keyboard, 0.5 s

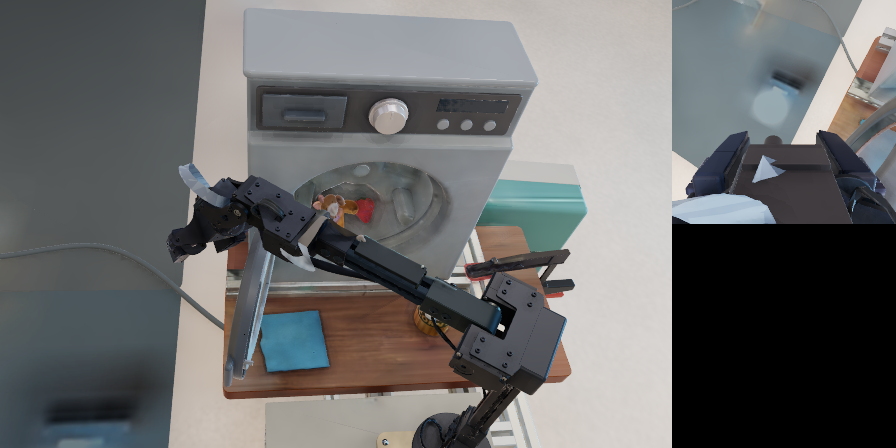R -99 584 409, -41 88 24, 82 24 52, 47. Camera 922, 9 78 61, 99 -11 0

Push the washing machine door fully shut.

> a1 f14 s2 k2 l4
